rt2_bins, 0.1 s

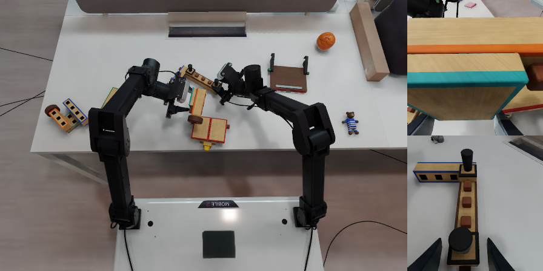R 515 -14 52, 48 72 -50, 83 -55 0, 50. L 402 88 116, -8 -87 -48, -94 23 -25, 63. Camera -42 57 907, 36 -1 -93, -1 -100 1

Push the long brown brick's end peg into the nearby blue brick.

0 128 129 127 128 128 128 110 128 128 128 128 128 128 189
